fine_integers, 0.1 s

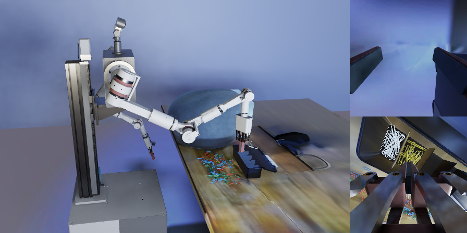R 673 -374 74, -1 -1 -100, 44 -90 1, 0. L 284 431 -336, 30 0 -95, 1 -100 0, 78. Base. Camera 26 -1959 873, 17 92 -34, 98 -18 0
67289,-37426,7445,30517,7059,-226,0,28393,43142,-33578,-31035,-87,-4821,7820,0,0,0

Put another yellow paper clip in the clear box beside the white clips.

67587,-37373,6308,30523,7068,-217,0,28389,43152,-33595,-31040,-94,-4831,7820,-1,0,-6
